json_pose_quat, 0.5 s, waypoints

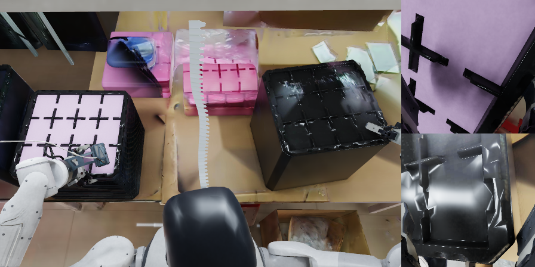R 418 -583 340, 71 31 -63, 6 -92 -39, 111. L 310 374 291, 47 -19 -86, -86 -32 -39, 112. Camera -5 -4 1216, 42 1 -91, 0 -100 -1
{"right": {"position": [0.418, -0.583, 0.340], "rotation": [0.194, -0.900, 0.048, -0.386], "gripper": 0.111}, "left": {"position": [0.310, 0.374, 0.291], "rotation": [0.065, -0.771, 0.580, -0.253], "gripper": 0.112}}

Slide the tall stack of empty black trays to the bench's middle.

{"right": {"position": [0.424, -0.586, 0.341], "rotation": [0.197, -0.900, 0.052, -0.385], "gripper": 0.108}, "left": {"position": [0.310, 0.374, 0.292], "rotation": [0.064, -0.771, 0.581, -0.254], "gripper": 0.108}}
